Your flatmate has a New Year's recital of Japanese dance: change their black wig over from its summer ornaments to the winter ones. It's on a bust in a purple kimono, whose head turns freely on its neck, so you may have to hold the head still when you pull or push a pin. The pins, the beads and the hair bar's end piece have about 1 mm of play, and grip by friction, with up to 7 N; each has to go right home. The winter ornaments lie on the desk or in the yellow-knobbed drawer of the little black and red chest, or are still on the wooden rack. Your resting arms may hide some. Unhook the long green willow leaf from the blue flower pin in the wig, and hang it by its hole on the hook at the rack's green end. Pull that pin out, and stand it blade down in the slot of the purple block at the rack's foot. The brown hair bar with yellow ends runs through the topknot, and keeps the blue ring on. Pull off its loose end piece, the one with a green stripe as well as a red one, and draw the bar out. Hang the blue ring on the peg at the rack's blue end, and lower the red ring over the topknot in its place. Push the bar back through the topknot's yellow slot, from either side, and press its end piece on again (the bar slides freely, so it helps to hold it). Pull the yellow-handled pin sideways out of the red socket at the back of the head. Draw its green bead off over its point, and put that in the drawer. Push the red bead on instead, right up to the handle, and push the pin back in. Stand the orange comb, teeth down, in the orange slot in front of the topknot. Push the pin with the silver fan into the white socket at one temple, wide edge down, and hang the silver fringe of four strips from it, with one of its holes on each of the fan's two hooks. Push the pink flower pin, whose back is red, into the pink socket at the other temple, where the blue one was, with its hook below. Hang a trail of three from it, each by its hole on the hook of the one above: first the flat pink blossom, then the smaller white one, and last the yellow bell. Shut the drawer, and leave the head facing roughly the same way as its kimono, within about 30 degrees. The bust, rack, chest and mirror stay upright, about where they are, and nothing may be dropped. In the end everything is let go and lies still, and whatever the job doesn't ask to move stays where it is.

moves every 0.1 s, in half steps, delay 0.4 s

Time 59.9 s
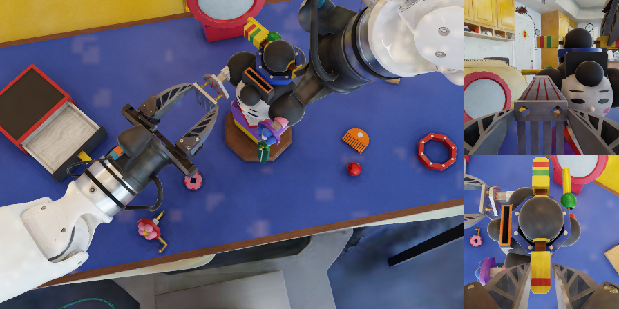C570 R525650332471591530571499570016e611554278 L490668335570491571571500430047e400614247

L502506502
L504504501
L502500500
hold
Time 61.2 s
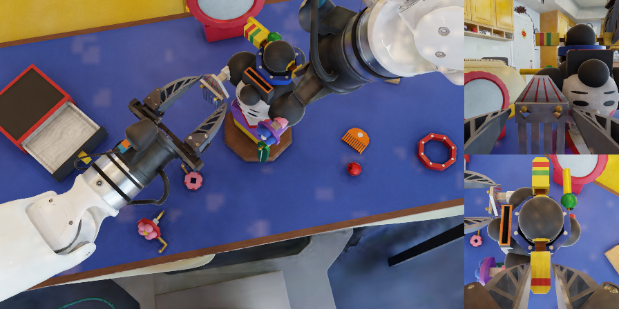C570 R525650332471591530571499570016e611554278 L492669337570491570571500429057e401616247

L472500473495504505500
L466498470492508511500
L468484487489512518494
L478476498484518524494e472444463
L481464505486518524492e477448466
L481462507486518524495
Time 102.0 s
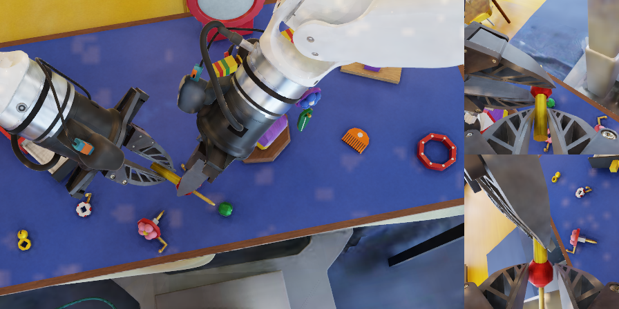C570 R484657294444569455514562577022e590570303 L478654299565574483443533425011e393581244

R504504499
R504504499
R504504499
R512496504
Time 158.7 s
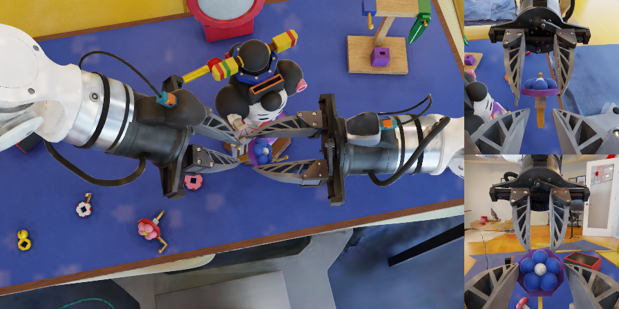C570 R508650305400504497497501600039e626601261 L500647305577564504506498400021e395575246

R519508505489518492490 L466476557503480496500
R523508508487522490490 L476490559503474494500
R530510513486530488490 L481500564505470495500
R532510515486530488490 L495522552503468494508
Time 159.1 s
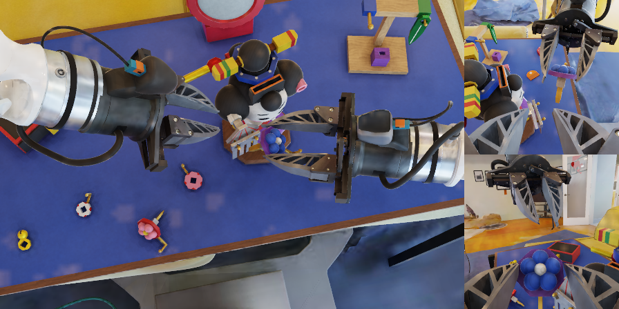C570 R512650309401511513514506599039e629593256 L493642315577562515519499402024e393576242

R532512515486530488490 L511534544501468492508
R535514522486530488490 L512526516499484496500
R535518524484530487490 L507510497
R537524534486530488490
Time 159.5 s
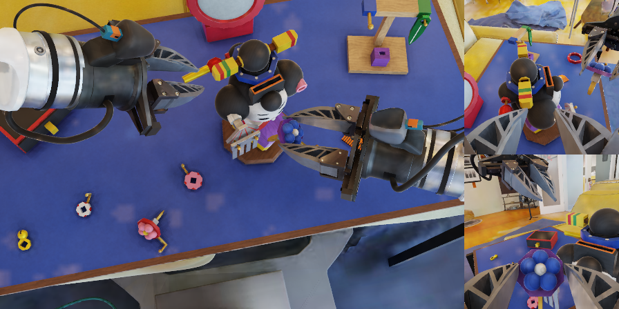C570 R519652313407520531534513593039e630584250 L488641328574559532539501408027e393577240

R540526539488530488490
R524516524493518493490
R522514526493516495490
R534526540489524490490
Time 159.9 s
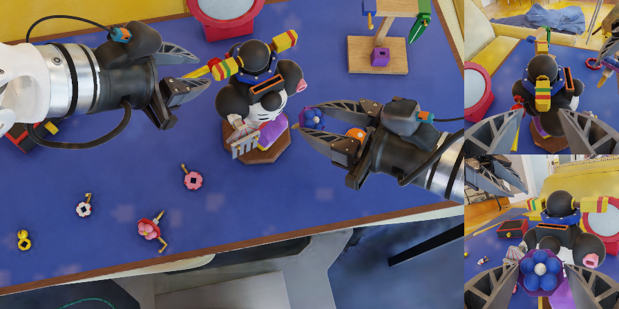C570 R527655320419533549556517581039e630577246 L490645332572557540549500413032e393579241

R525518531493516493490
R523516530493516493490
R537526545489524490490
R525518533493518493490
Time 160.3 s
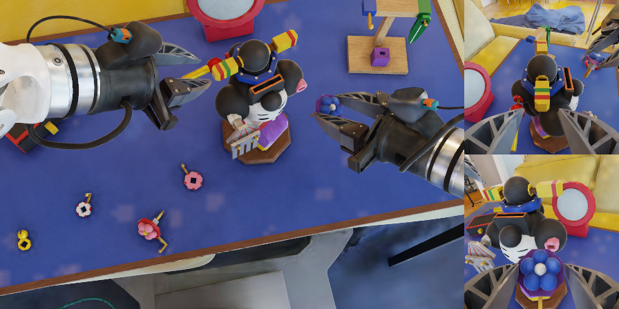C570 R534660327431542559570518569039e630576246 L490645332572557540549500413032e393579241

R525518533493518493490
R536526542489524490490
R525516534493518493490
R525518534493518493490
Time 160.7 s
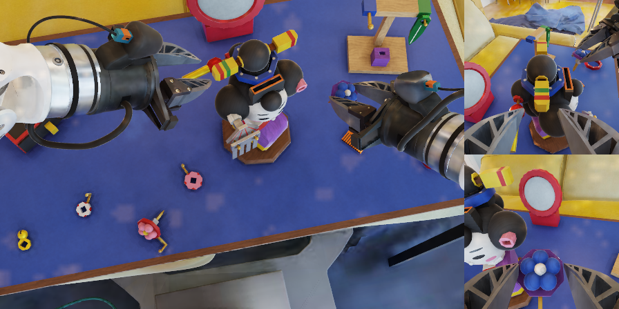C570 R541665335444550565581517556039e631579247 L490645332572557540549500413032e393579241

R538526543489524490490
R527518533493518493490
R527516535493518493490
R538526543490526488490
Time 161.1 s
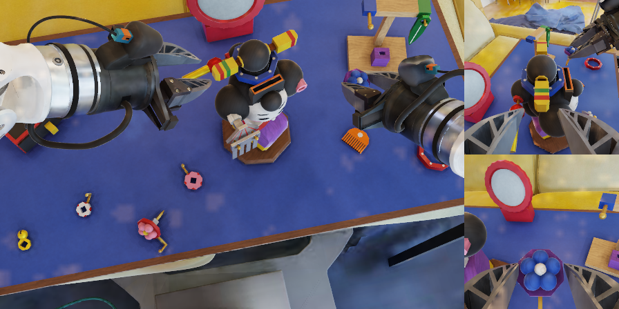C570 R548669342457558569589515542040e630583250 L490645332572557540549500413032e393579241

R526516537495518491490
R521516532495516495490
R533522536491520492490
R527518535493518493490
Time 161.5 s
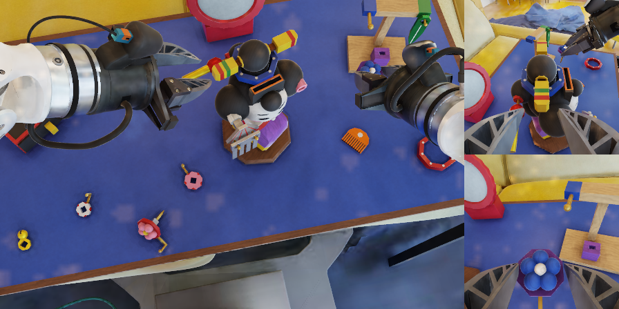C570 R555675350473565571596511526040e630589254 L490645332572557540549500413032e393579241

R515510521497510495490
R512510514497508495490
R515510517495510495490
R511508518496510497490
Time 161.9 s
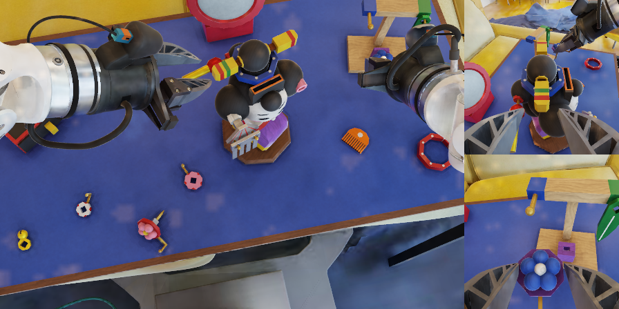C570 R562679357487570570599506512040e628596260 L490645332572557540549500413032e393579241

R510506516498508498490e491524507
R508508511496506497490e493524505
R509510508496506497490
R509508508498506498490
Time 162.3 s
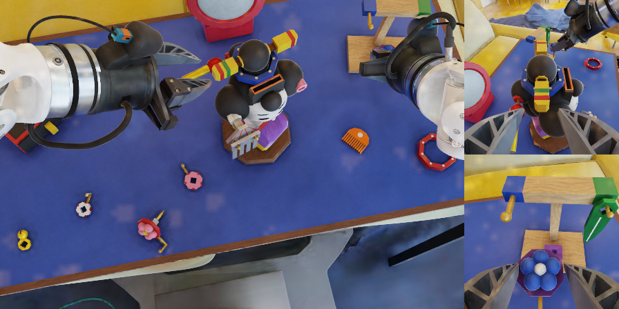C570 R565681361495573568600503504040e626600263 L490645332572557540549500413032e393579241

R507510507498504498490
R505508507498504498490
R501502504
hold
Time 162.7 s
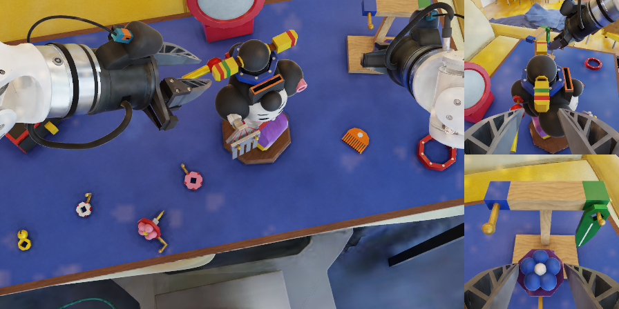C570 R567682363500574568600502499040e624604265 L490644332572557540549500413032e393579241

hold
hold
hold
R500506512 L513508508
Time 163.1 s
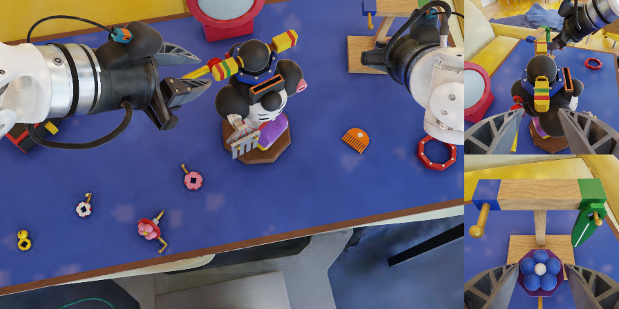C570 R568683364502574567600500496040e623605266 L490644332572557540549500413032e393578242

R500510524 L524514512498502500500
R501506520 L519514507
R501504516 L511510508
R501506518500500498490 L509510508
R501504518 L509510508
R500504514 L507508505
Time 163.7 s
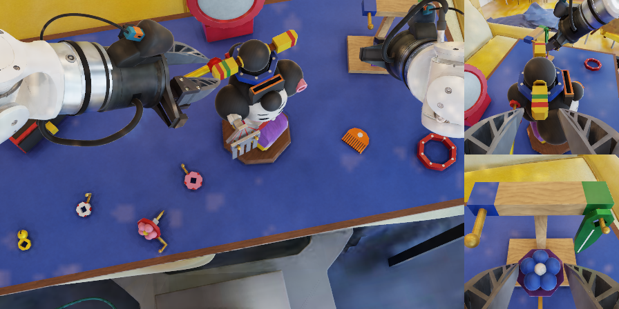C570 R568684367502574567600500496040e622607267 L493646333572557539548499412032e394578245

R501502508 L507508505500500500492
L507508505500500500493
L509508508
L507508505
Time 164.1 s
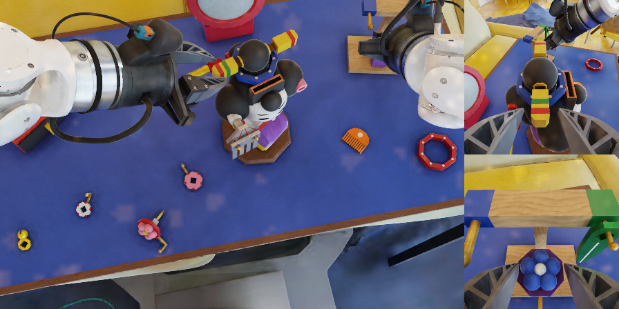C570 R568685371503574567600500496040e621608269 L495648334572557539548499412032e395578248

L502504502500498500474
L500502502500498500474
L500502500498500500484
L498502500498500500484
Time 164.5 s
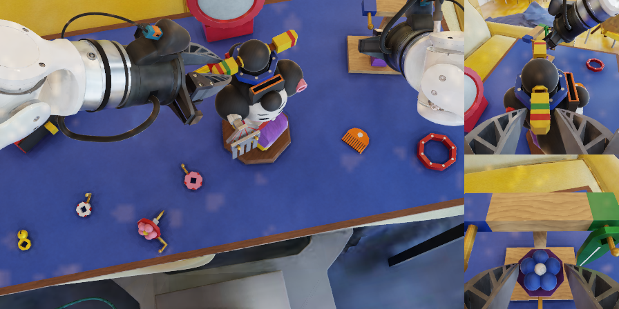C570 R568685371503574567600500496040e621609269 L497649335572557539548499412026e396578251

L498502500500500500484
hold
hold
hold
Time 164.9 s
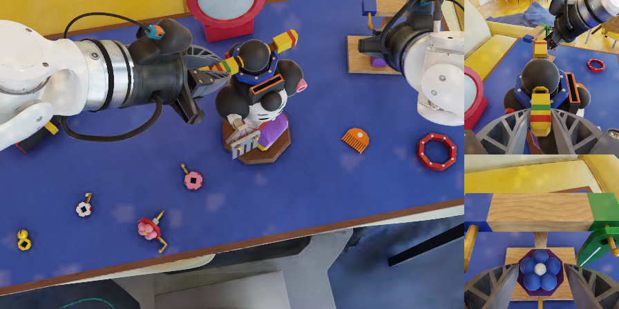C570 R568685371503574567600500496040e621609269 L497649336572557539548499412017e396578251

hold
R500506498
R500512498496500499490
R500516498
R500514500
R500508500
R498506498
R500504498
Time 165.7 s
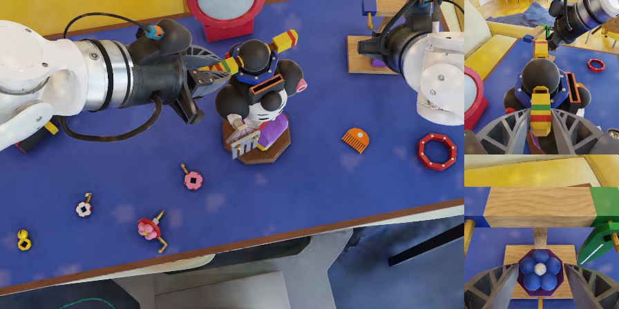C570 R568687371503575566600499496040e620609270 L497650336572557539548499412017e396578251

R500504498
hold
hold
hold
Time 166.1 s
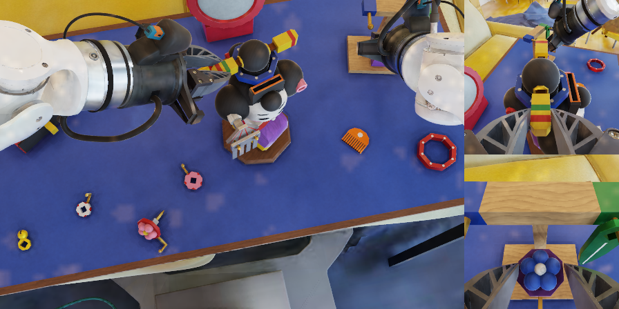C570 R568688371503575566600499496040e620610270 L497650336572557539548499412017e396578251

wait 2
R500510498 L501500506500514500490
R500518500 L502500512500528500490
R498524498 L501500520500532500490
R500522498 L503500519500530500490
R500514498 L502500514502518500490
R500506498 L502498512502518500490
L504498513500524502490
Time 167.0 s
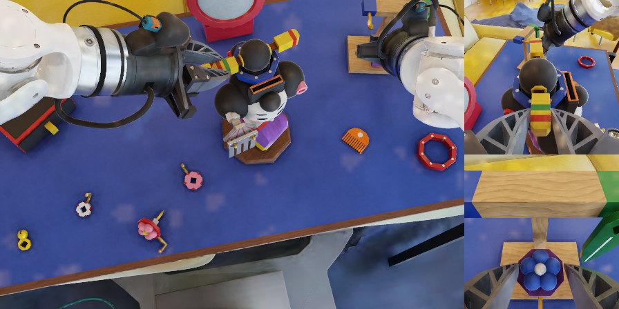C570 R568690371503575566600499496040e620611270 L497650337577557529536499407017e398577256

L504500515500518502490
L506500515502520500490
L506498515502526500490
L506498513500520500490
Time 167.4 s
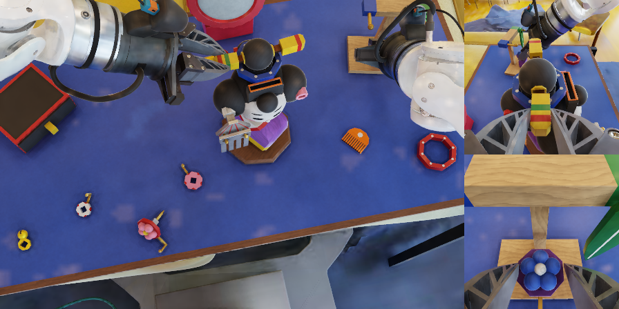C570 R568692371503575566600499496040e619611270 L498650339581557515519499402017e403577264

L503500509500506500490
L501500504
hold
hold
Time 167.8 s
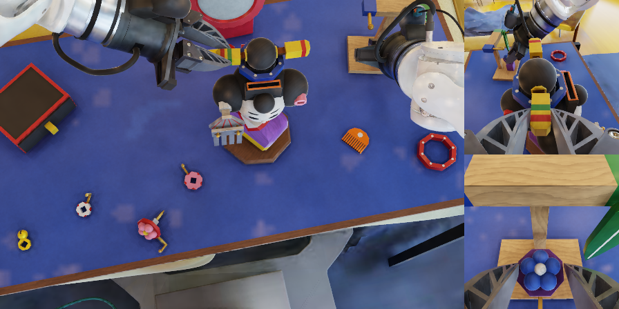C570 R568692371503575566600499496040e619611270 L498650341582558502503499400017e409577272

hold
R498500500500500500514
R498500500500500500511
R500500500500500500508
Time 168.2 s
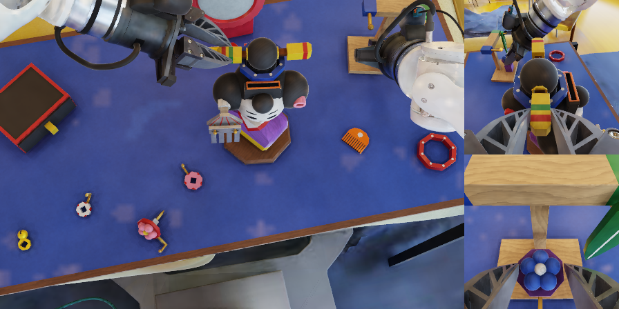C570 R568692371503575566600499496040e619612270 L499650341582557501501499400017e410578273

R499496504
R499496504
R499498504
R499488496
R498478486
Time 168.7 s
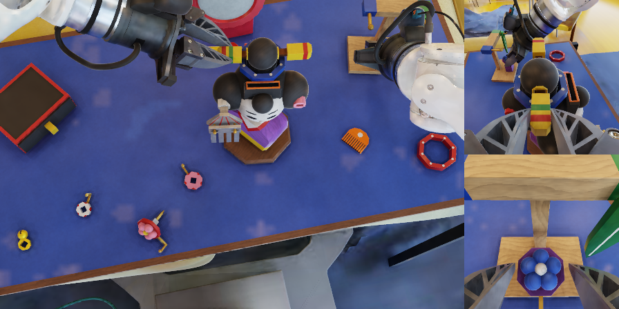C570 R568693371503576565600499496049e619611270 L499650341582557501501499400017e410578273

R496462473500496500500
R492454464500492500500
R481450470504478503500
R469452477503466505500
R471454479503464505500
R468450483505464505500
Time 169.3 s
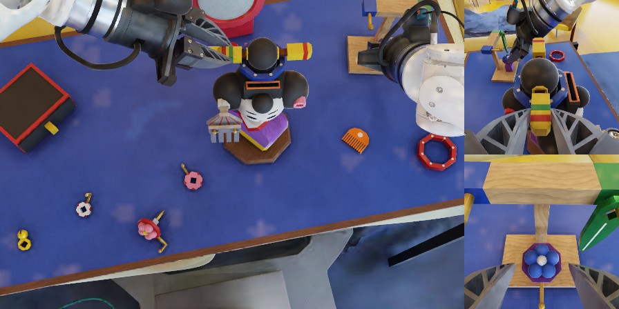C570 R568687367502576565600499498049e622608268 L499650341582557501501499400017e410578273

R470450483505466505500
R470452485505466505500
R470452485506464503495
R472452483506464503495
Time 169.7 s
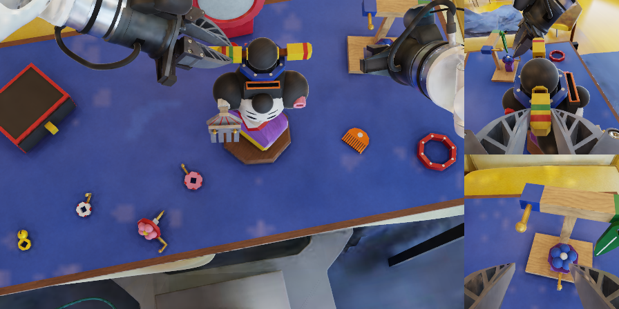C570 R562678361484574565598502522049e627598261 L499650341582557501501499400017e410578273

R472450483505464505500
R474452486503466505500
R476458488504466503500
R476460488506466503500
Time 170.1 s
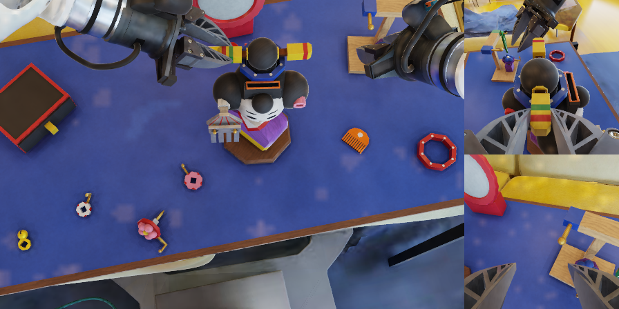C570 R554668357464571560588505547046e629590257 L499650341582557501501499400017e410578273

R478466488505466505495
R477468490505464505495
R475474492505464505500
R473474491505466505500
